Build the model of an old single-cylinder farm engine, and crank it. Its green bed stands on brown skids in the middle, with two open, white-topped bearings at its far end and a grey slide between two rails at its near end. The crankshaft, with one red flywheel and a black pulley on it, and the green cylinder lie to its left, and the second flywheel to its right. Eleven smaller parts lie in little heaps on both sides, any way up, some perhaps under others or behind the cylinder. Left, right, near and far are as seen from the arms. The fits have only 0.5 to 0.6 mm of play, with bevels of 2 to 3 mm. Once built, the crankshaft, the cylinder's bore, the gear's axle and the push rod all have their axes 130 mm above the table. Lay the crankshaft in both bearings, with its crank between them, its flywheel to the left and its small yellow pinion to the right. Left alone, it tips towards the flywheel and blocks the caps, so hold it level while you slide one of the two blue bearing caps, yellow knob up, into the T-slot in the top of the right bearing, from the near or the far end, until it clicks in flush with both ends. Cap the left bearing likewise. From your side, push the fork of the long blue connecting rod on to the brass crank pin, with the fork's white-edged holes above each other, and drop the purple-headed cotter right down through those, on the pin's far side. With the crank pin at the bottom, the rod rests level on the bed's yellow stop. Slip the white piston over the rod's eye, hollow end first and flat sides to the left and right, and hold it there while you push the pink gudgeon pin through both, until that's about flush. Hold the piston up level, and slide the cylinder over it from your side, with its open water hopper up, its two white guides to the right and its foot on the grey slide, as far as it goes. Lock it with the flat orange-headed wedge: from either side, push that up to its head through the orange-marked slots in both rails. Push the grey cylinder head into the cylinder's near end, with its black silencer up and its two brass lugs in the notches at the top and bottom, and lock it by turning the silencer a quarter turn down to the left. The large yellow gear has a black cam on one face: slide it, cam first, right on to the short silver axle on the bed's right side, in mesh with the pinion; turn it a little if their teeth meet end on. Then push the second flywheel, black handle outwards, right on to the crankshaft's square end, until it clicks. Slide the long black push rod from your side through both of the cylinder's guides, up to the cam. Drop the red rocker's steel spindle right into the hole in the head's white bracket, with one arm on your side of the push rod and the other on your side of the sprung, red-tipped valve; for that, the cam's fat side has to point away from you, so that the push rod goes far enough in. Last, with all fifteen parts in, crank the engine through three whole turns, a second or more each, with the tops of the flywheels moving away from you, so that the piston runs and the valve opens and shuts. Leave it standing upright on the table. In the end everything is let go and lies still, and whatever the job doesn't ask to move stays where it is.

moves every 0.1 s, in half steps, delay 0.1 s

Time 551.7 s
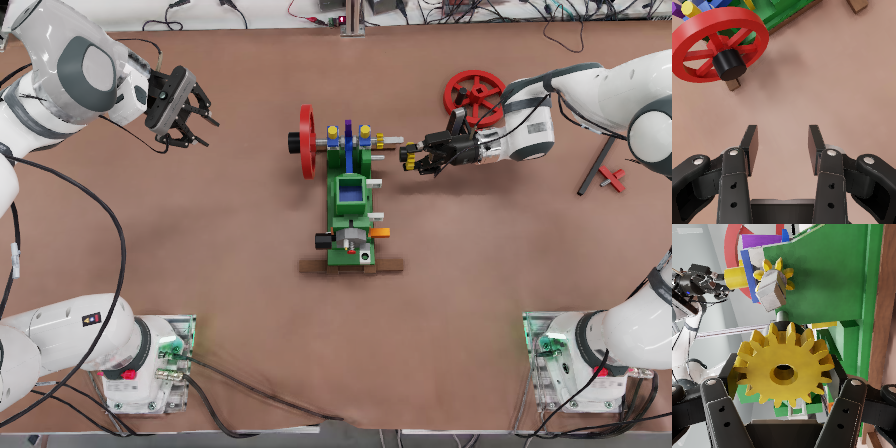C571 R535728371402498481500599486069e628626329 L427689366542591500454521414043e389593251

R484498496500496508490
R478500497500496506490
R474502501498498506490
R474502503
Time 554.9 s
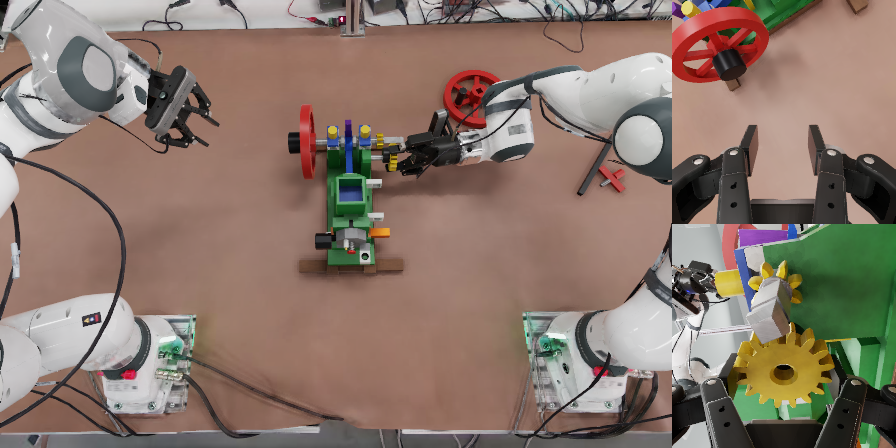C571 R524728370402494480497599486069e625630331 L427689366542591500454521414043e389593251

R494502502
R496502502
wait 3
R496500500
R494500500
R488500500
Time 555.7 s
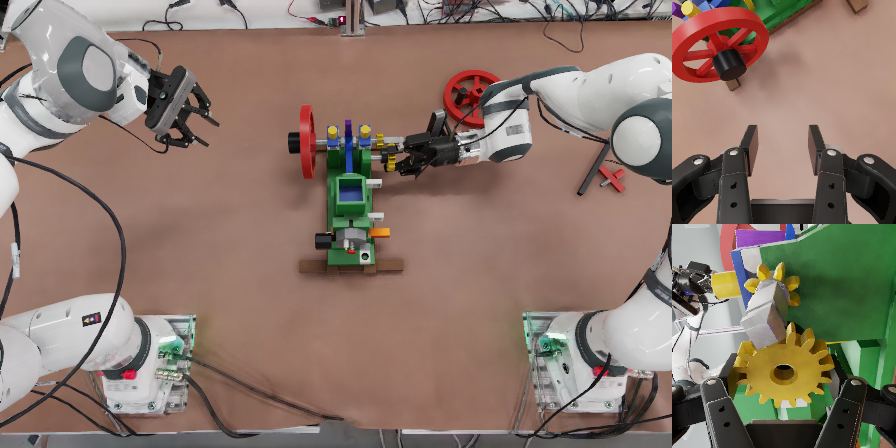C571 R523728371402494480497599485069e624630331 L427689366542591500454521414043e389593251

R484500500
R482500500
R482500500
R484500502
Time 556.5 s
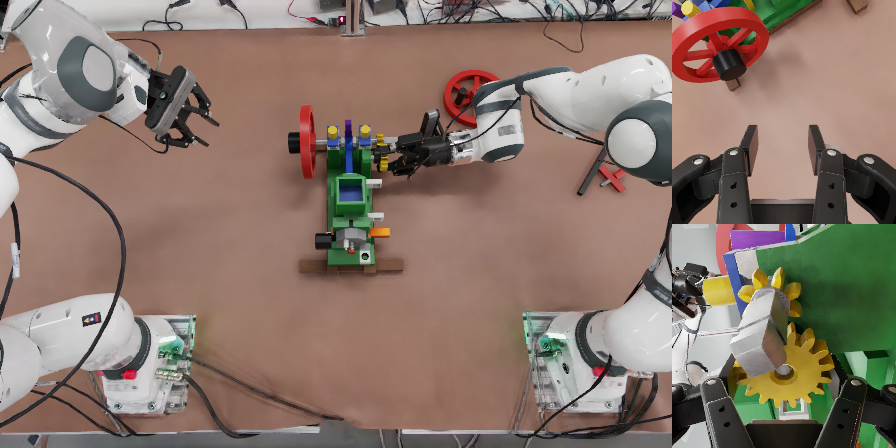C571 R518728370402494480497599485069e622631331 L427689366542591500454521414043e389593251

R488500500
R488500502
R488500500
R486500500
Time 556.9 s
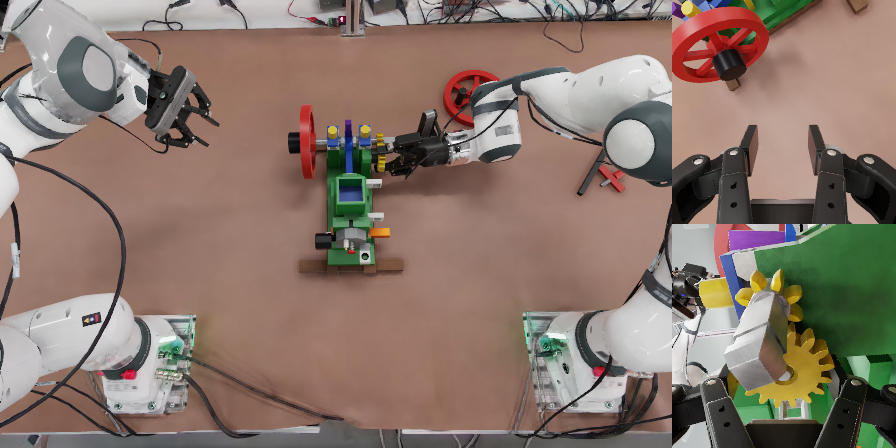C571 R517728370402494480497599485069e622631331 L427689366542591500454521414043e389593251

R482500500
R486500500
R488500500
R488500500
R488500500
R488500500
R488500500
R488500500
R488500500
R488500500
R488500500
R488500500
R488500500
R488500500
R488500500
R488500500
R488500500502500500517
R488500500502500500517
R488500500502500500517
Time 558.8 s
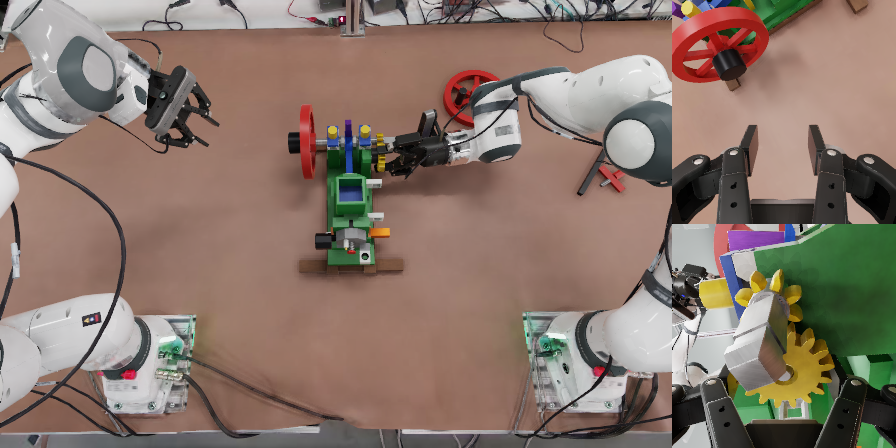C571 R516728370402494480497599485079e621631331 L427689366542591500454521414043e389593251

R490502500502500500513
hold
R508504502
R514504502
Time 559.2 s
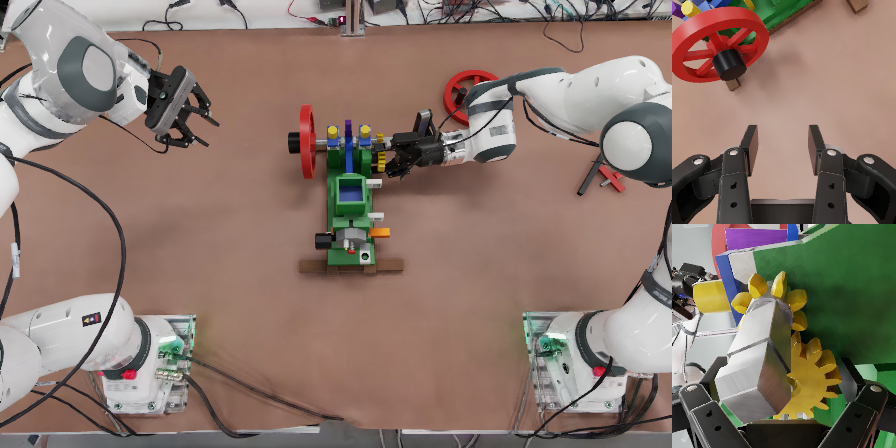C571 R514728370402494479497599485086e621631331 L427689366542591500454521414043e389593251

R514502502
R514502502
R514502502
R514502502
R520502503
R526502503
R524502501
R520500499
R516500494
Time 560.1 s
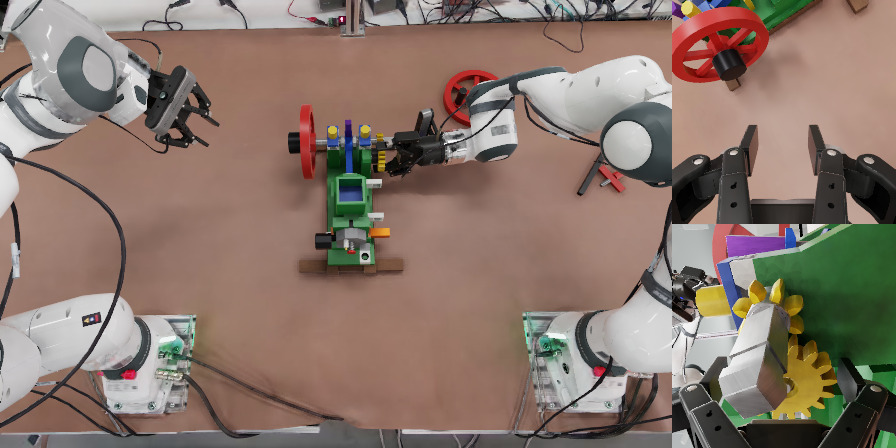C571 R515728371402495481497599485086e621632331 L427689366542591500454521414043e389593251

R514498492
R514498490
R514498490
R514498490
R514498490
R514498490
R512498490
R512498490
R508496490
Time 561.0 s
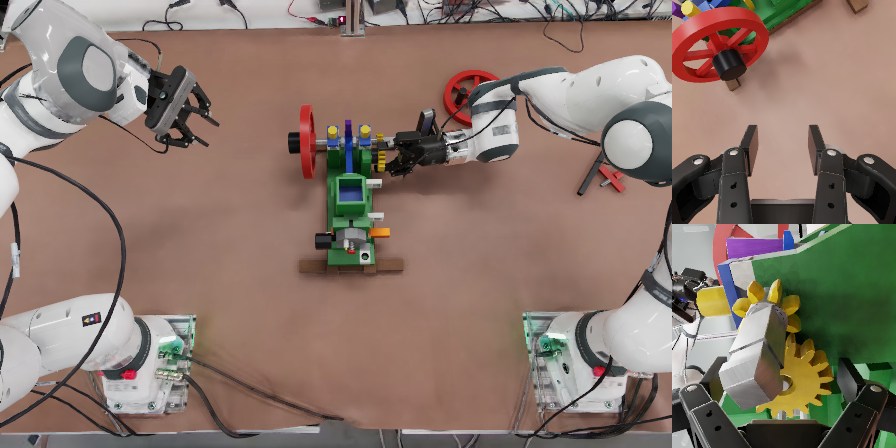C571 R516728371402494481497599485086e621632331 L427689366542591500454521414043e389593251

R506496492
R506496492
R506496492
R506496492
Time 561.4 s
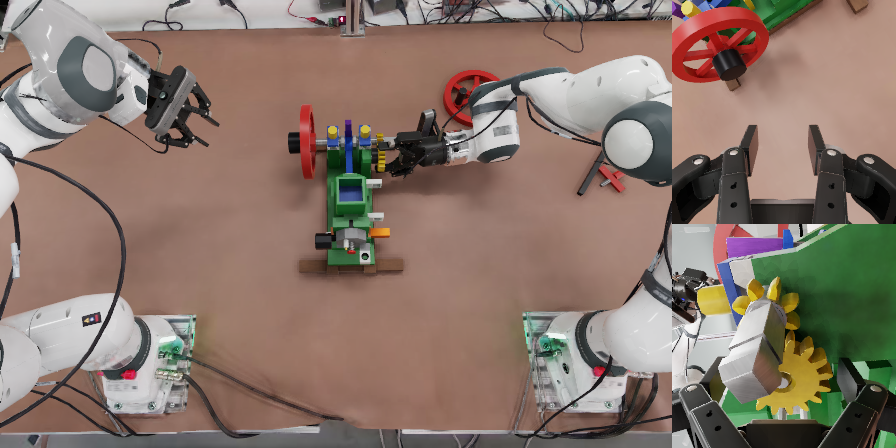C571 R516728371402494481497599484086e621632331 L427689366542591500454521414043e389593251

R504496492
R504496492
R504496492
R504498494
R504498496
R504498498
R504498498
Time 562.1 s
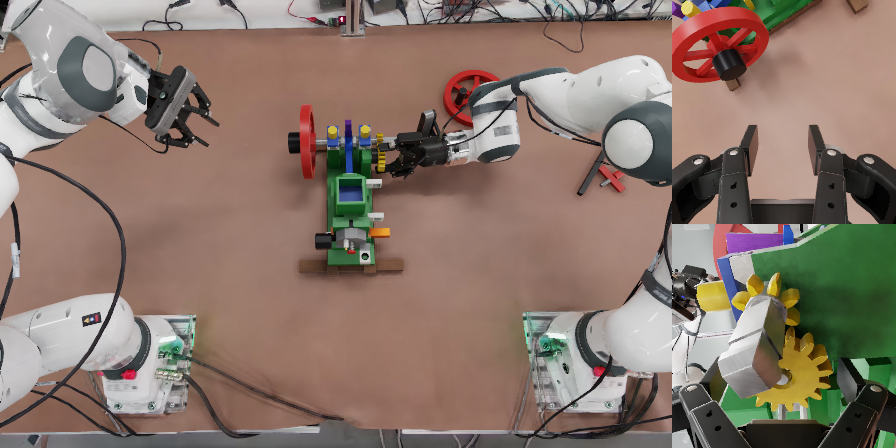C571 R516728371402494480497599485086e622632331 L427689366542591500454521414043e389593251

R502498498
R502496498
R502496498
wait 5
R510498500
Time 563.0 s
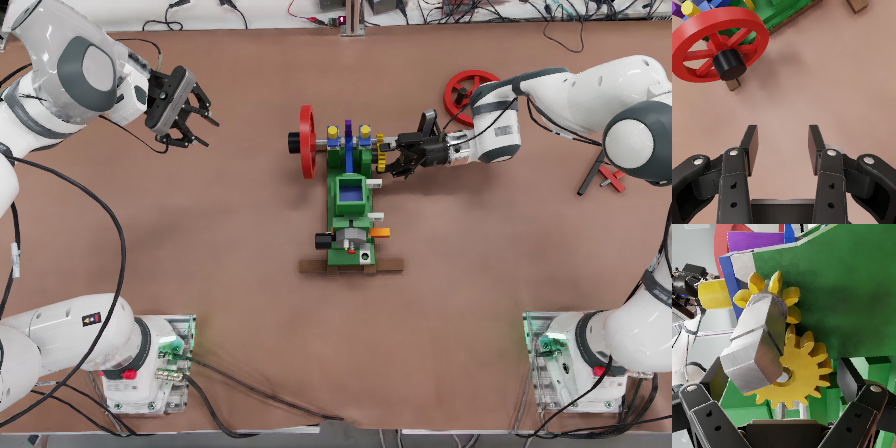C571 R517728370402494480497599486086e622631331 L427689366542591500454521414043e389593251

R520500503
R536502507
R546502511
R562502518498502494500
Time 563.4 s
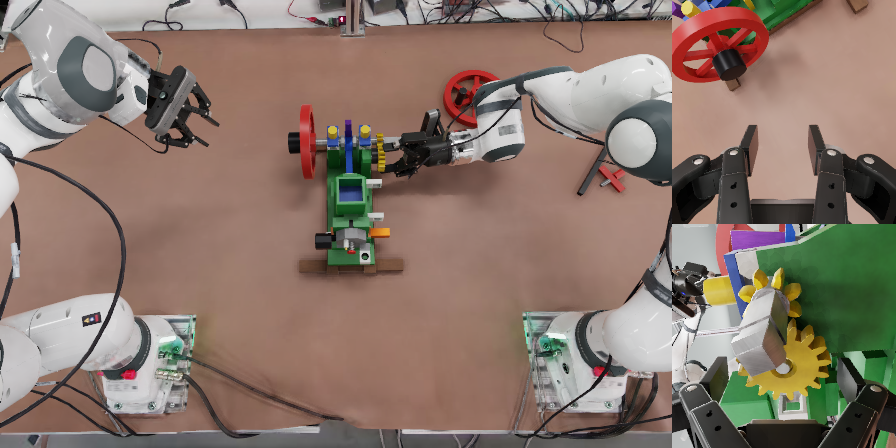C571 R522728371402495480498599486086e624630331 L427689366542591500454521414043e389593251

R569500522498502490500
R575494532497504480500
R577488540495506474500
R563486538495506474500
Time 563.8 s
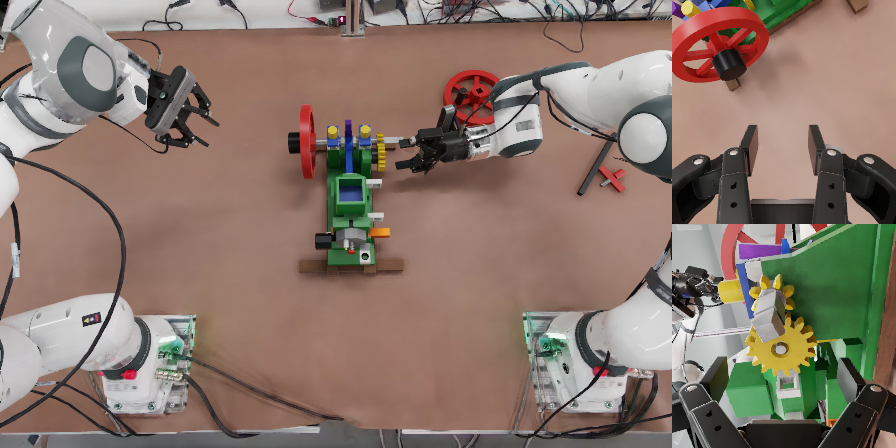C571 R533729375402500481503599487086e627627329 L427689366542591500454521414043e389593251

R559486544493506466500
R559490550493508460500
R545494543493508464500
R545494547493510460481
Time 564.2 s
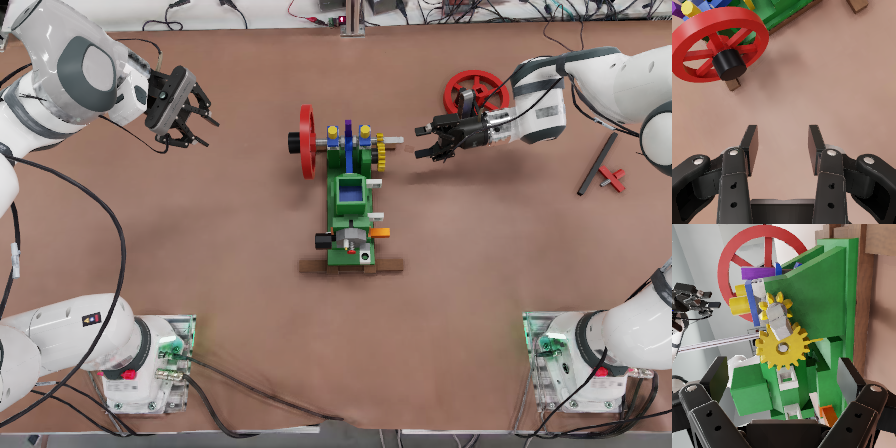C571 R543726383403516484518597486086e629620324 L427689366542591500454521414043e389593251

R545498551493510456481
R548502559493512450482
R548500567493512446500
R546500575493514446500
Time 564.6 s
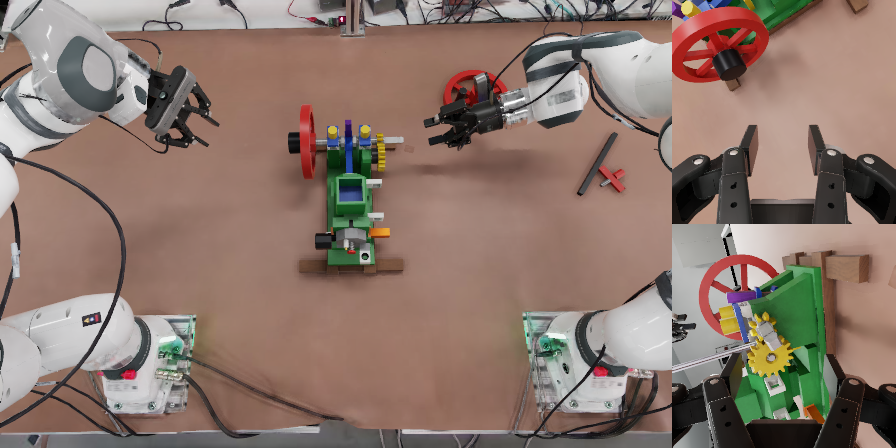C571 R552726390408538488539591484067e630614318 L427689366542591500454521414043e389593251

R544500583493514446500
R542506589495514448500
R542512593495514450500
R526514575495512464500
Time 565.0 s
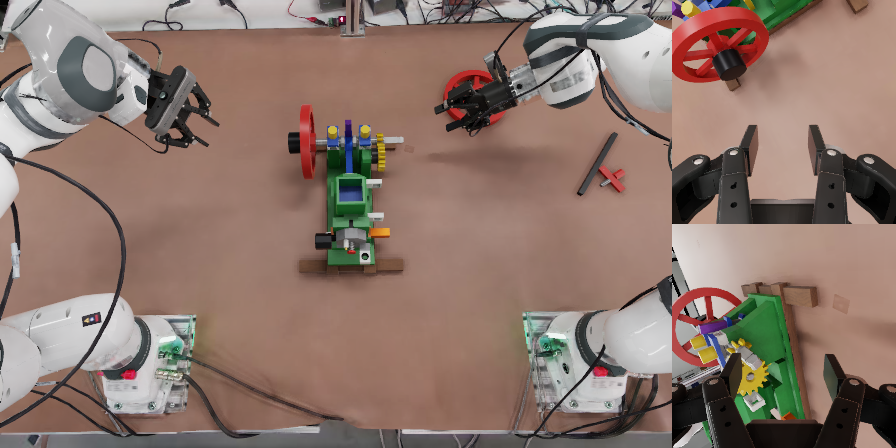C571 R562726401423563492563575481067e628610313 L427689366542591500454521414043e389593251

R528516577495514464500
R536520581495514460500
R524520569497512468500
R524518575497512466500
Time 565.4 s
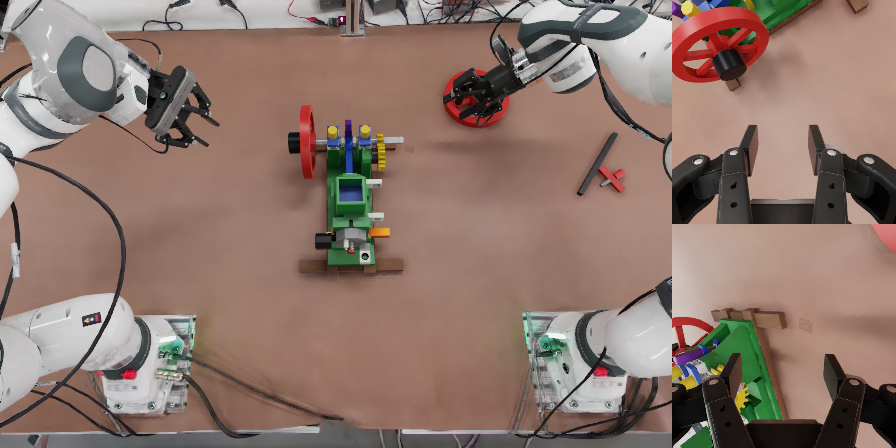C571 R569726408434575495574564478067e626610313 L427689366542591500454521414043e389593251

R530524581497514460500
R542530589497516454500
R541530595497516450500
R543532595499516448500
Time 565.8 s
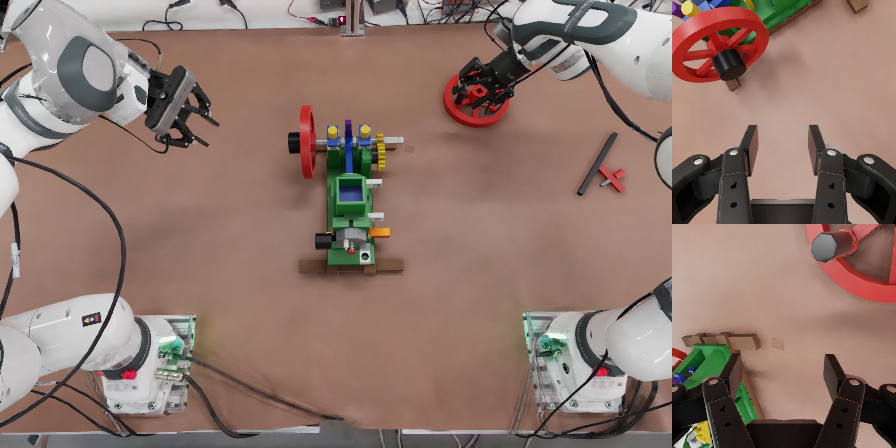C571 R579727416454589496586543473067e623612314 L427689366542591500454521414043e389593251

R543534597499516448500
R545538597499516450500
R549540597499516450500
R532538579499512462500
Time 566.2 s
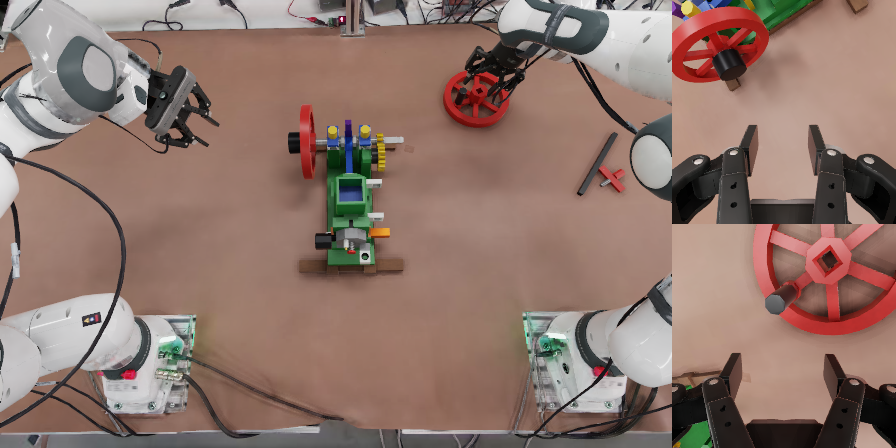C571 R589728425475597499592523468067e619615317 L427689366542591500454521414043e389593251

R530550575499510466500
R528558569499510470500
R526560565499510470500
R513564554499508476500
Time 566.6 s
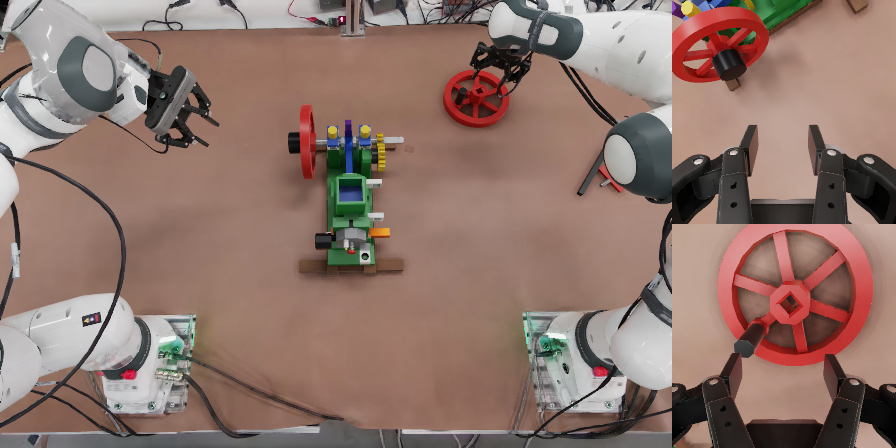C571 R596733432490599499593509465067e616621321 L427689366542591500454521414043e389593251

R497564544500506482500
R487560534500506486500
R485552528500506488500
R483540528502504490500
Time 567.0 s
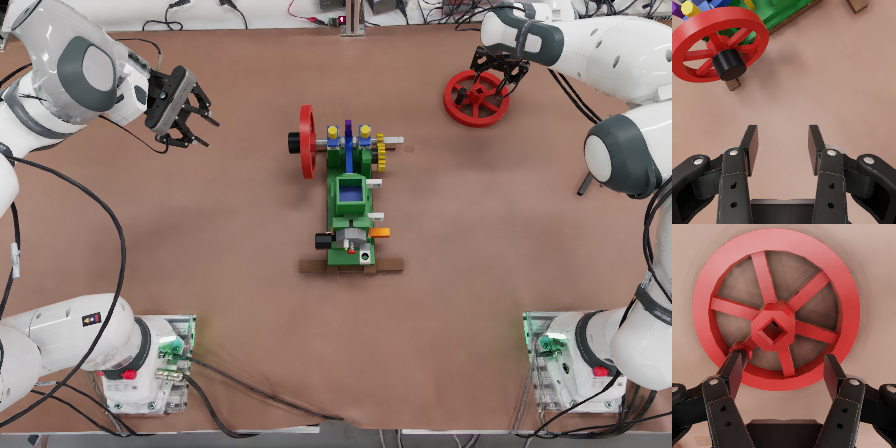C571 R599740434495600497593503463067e614627325 L427689366542591500454521414043e389593251

R483534528502504492500
R483532526504504492500
R483534526504504492500
R481538526504504494500
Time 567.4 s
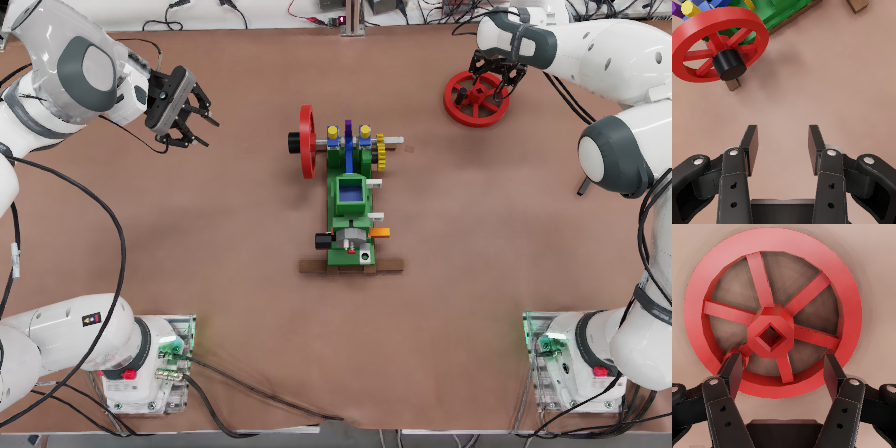C571 R599742434497600497593502463067e613628326 L427689366542591500454521414043e389593251

R481540526504504494500
R481536526504504494500
R479530525504504494500
R479524525504504496500
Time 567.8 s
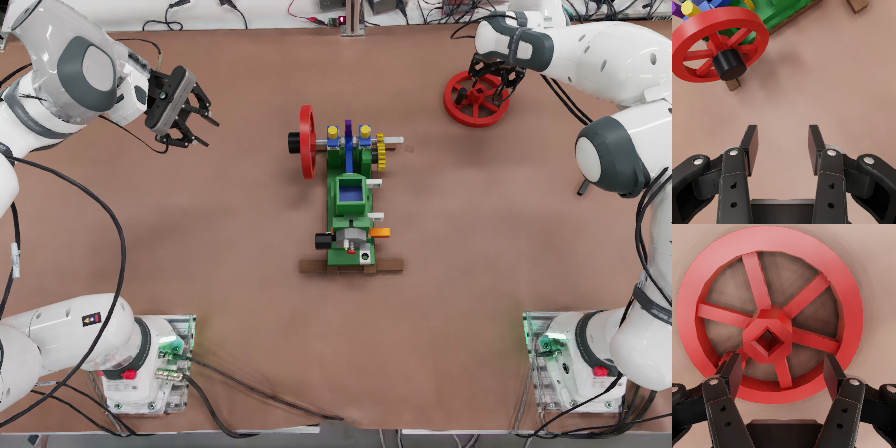C571 R599745434497600497593501463067e613629327 L427689366542591500454521414043e389593251

R479522527504504496500
R479520525504504496500
R479520525504504496500
R479522525504504496500
R479522525504504496500
R479522525504504496500
R479522525504504496500
R479522525504504496500
R481520524504504496500
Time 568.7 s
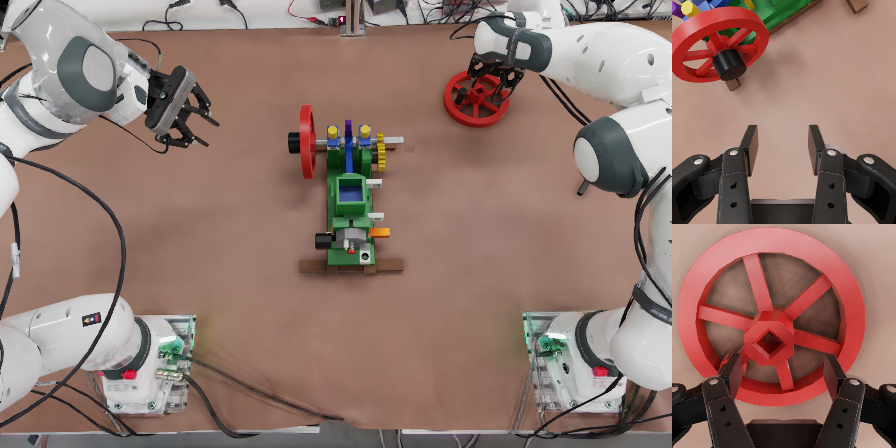C571 R598746435498600497593501462067e612631327 L427689366542591500454521414043e389593251

R486516518
R494508512
R500500508
R502494506
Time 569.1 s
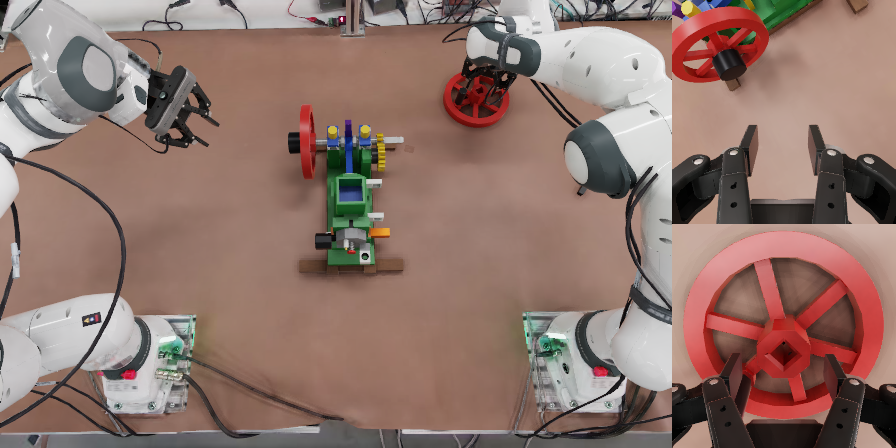C571 R596748437499600498592500462067e611633328 L427689366542591500454521414043e389593251

R502492504
R502494502
R502496502
R502496502
R502496502
R502496500
R502496500
R500496500
R500496500
R500496500
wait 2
R500502500
R502508500
R502514500
R502520500
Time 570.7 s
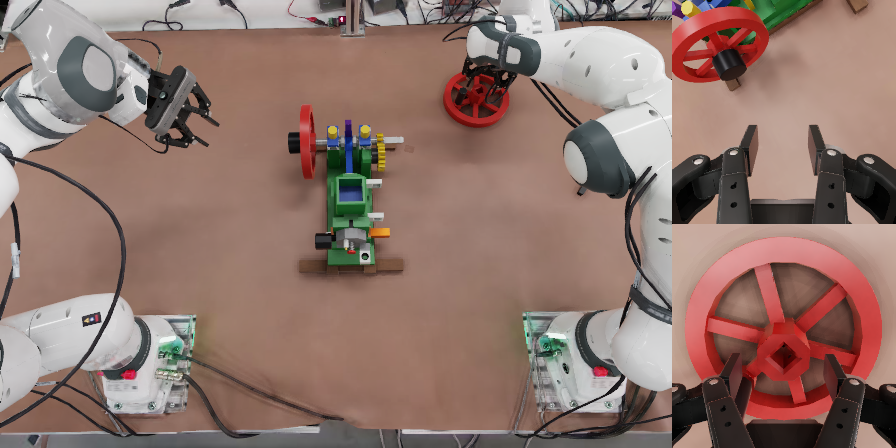C571 R597748437499600499592500462067e610634329 L427689366542591500454521414043e389593251

R500524502
R500526502
R498524502
R498524502
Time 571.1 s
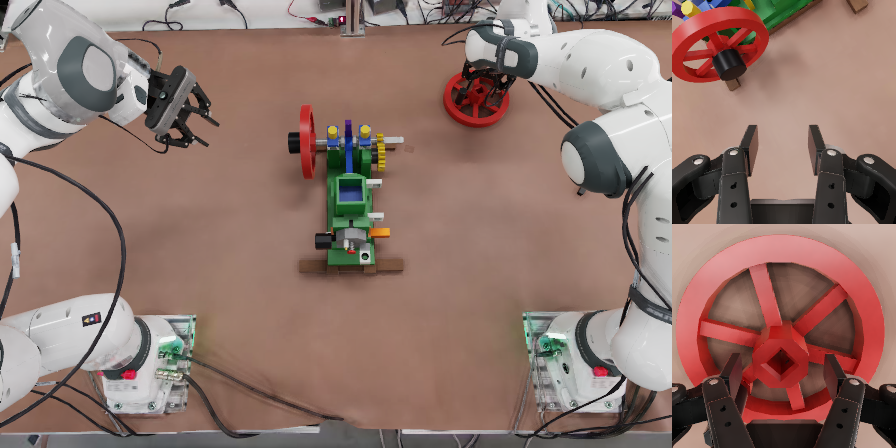C571 R597751437500600498592499462067e610635329 L427689366542591500454521414043e389593251

R496516502
R494516502
R494518502
R492514504
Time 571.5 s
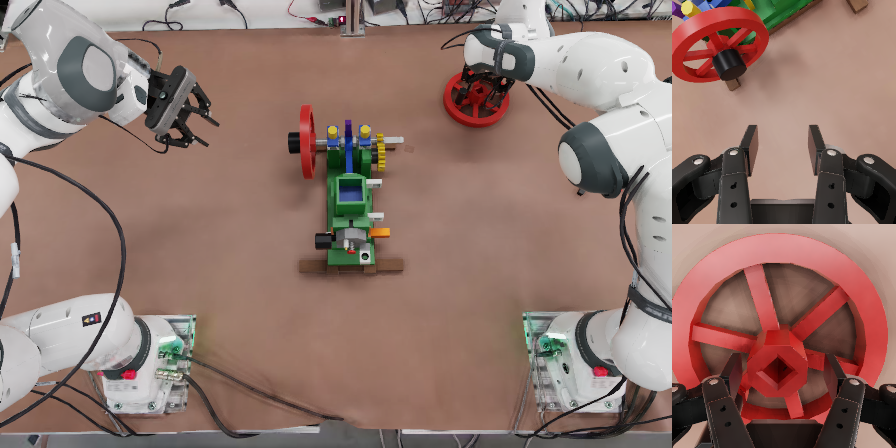C571 R598753437501600499592499462067e610636330 L427689366542591500454521414043e389593251

R492512504
R492508504
R492504502
R492504502
